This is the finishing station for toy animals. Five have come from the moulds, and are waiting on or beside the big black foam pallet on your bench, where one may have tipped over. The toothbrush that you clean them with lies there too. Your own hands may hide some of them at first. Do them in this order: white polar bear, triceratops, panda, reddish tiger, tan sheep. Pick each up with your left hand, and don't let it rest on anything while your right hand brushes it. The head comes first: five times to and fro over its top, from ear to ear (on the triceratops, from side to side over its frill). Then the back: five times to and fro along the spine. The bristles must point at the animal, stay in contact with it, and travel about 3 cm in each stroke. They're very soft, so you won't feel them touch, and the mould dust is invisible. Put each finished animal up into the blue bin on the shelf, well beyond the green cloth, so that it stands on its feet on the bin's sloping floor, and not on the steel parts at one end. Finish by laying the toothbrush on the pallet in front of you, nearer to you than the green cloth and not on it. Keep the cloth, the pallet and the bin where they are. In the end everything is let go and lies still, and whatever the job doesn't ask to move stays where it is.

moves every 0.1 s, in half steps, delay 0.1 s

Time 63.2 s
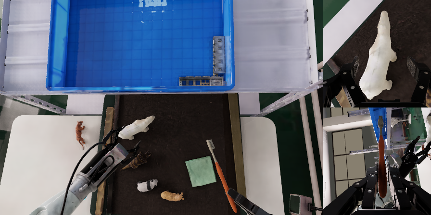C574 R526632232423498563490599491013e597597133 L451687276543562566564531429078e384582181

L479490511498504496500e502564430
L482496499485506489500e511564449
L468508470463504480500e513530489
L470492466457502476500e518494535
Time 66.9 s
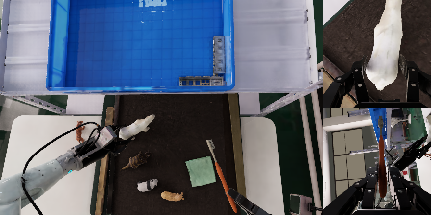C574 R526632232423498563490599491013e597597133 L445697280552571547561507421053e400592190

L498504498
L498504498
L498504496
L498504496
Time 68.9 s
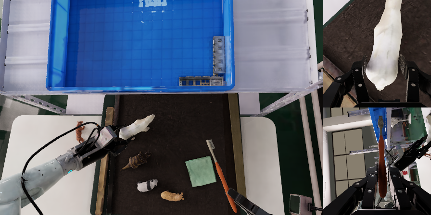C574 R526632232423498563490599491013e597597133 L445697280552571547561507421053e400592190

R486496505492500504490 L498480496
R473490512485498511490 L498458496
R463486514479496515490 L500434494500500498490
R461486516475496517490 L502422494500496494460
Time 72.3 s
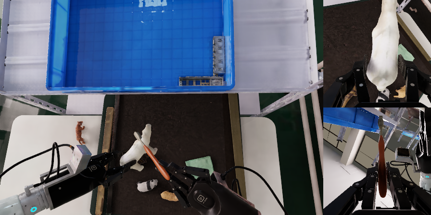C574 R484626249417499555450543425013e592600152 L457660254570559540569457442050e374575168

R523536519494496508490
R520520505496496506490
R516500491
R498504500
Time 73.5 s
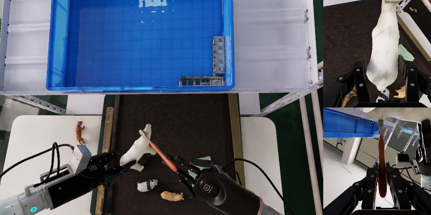C574 R487632251415497553451538422013e585602160 L457660254570559540569457442050e374575168

R487514519
R475518523
R473518522
R494504502
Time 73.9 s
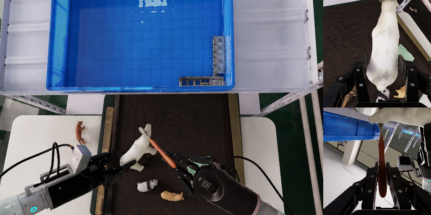C574 R486634255415497553450538422013e584603161 L457660254570559540569457442050e374575168

R513484481
R527482475
R529482476
R508498498
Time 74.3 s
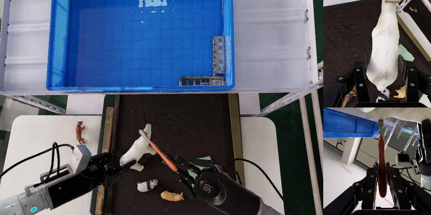C574 R487632251415497553450538422013e585602160 L457660254570559540569457442050e374575168

R489514519
R475518523
R471518520
R494502502
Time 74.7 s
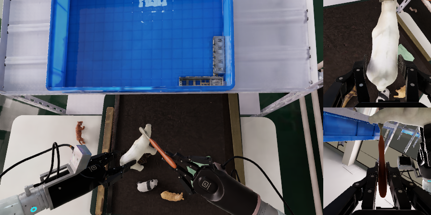C574 R486634255415497553450538422013e584603161 L457660254570559540569457442050e374575168

R515486481
R527482475
R529482476
R508498498
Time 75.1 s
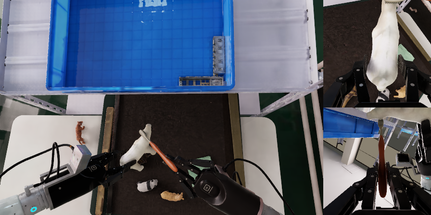C574 R487632251415497553451538422013e585602160 L457660254570559540569457442050e374575168

R489516519
R475518523
R473518522
R492502502
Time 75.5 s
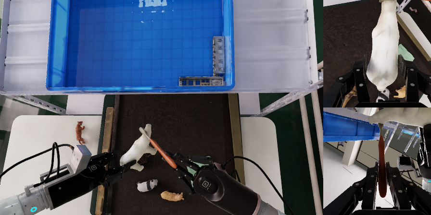C574 R486635255415497553450538422013e584603161 L457660254570559540569457442050e374575168

R513484481
R527482475
R531482478
R508498498
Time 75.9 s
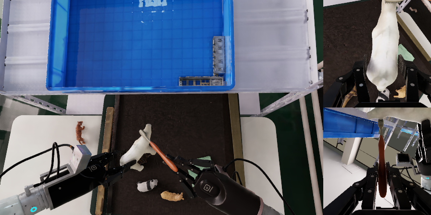C574 R488632251415497553451538422013e585603160 L457660254570559540569457442050e374575168

R487514519
R475518523
R473518522
R494502502
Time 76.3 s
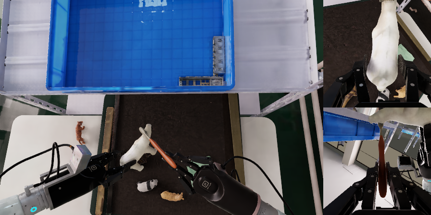C574 R486634255415497553450538422013e584603161 L457660254570559540569457442050e374575168

R513484481
R527482475
R529484476
R507484490
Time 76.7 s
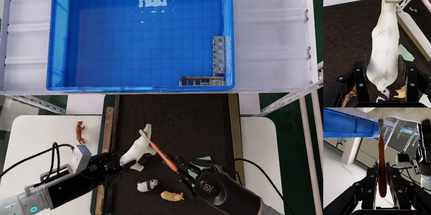C574 R488632251415497553450538422013e586602159 L457660254570559540569457442050e374575168

R486486505
R478492501496504504490
R479502491492508508490
R477512483489510511490
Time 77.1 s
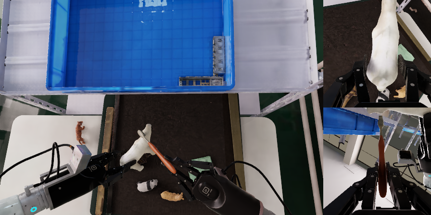C574 R485630251416497554448536422013e587602156 L457660254570559540569457442050e374575168

R479512485487510513490
R481510487489510511490
R485508489492508508490
R489506491494506508490
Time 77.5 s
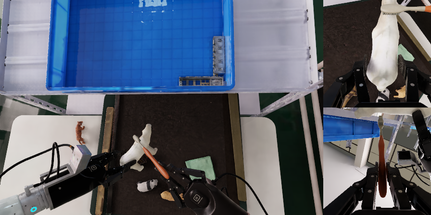C574 R481633247420495560441525424013e584606149 L457660254570559540569457442050e374575168

R494506494494504506490
R494508492494504504490
R494508492494506506490
R492506492496504506490
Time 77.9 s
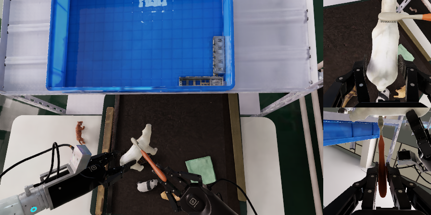C574 R480634246423494563437519425013e582609145 L457660254570559540569457442050e374575168

R496502496
hold
hold
hold
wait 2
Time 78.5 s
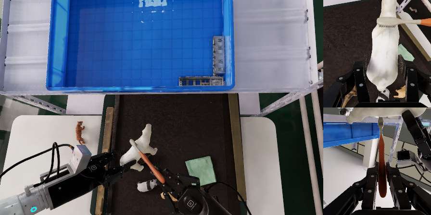C574 R479635245424494564436517425013e580610143 L457660254570559540569457442050e374575168

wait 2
R500512494498500500490
R501522488496500500490
R508520496
R512512505
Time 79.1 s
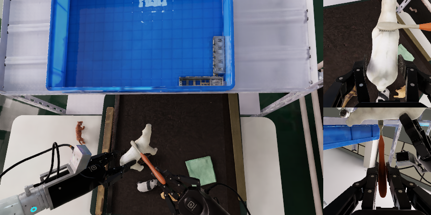C574 R479637244424494564436516425013e579610143 L457660254570559540569457442050e374575168

R498506496
R481508479
R470510470
R472510469
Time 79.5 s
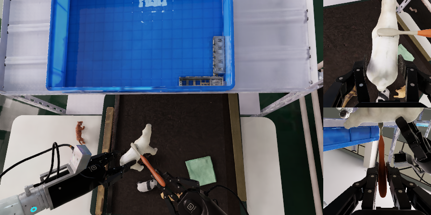C574 R478639242424494564436516425013e579611142 L457660254570559540569457442050e374575168

R494502494
R515496519
R528494531
R528496529
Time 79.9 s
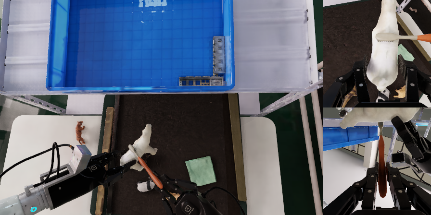C574 R478638242424494564436516425013e578611141 L457660254570559540569457442050e374575168

R506502504
R485508481
R472512467
R470510470
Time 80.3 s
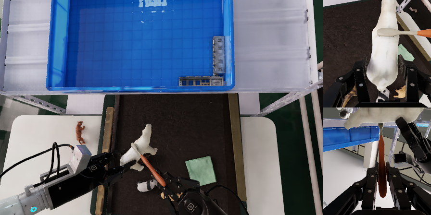C574 R478639242424494564436516425013e579611142 L457660254570559540569457442050e374575168

R494502494
R515494519
R528492533
R528496529
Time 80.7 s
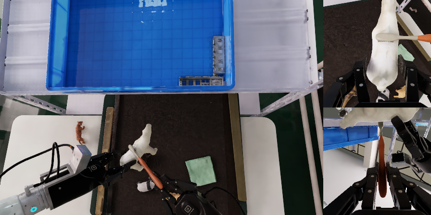C574 R478638242424494564436515425013e578611141 L457660254570559540569457442050e374575168

R506504504
R485510481
R472512467
R470508470
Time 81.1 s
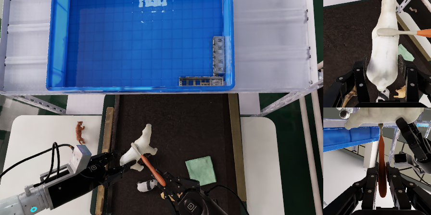C574 R478639242424494564436516425013e579611142 L457660254570559540569457442050e374575168

R494502494
R515496519
R528494531
R528496529
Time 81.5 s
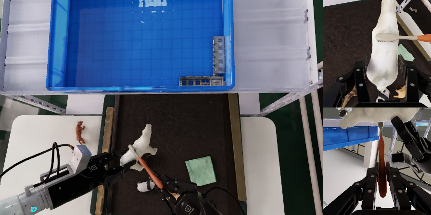C574 R478638242424494564436516425013e578611141 L457660254570559540569457442050e374575168

R506502504
R485508481
R470510468
R470508470
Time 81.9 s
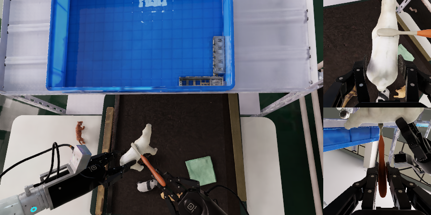C574 R478639242424494564436516425013e579611142 L457660254570559540569457442050e374575168

R494504494
R515496519
R528494531e520488531
R530496528
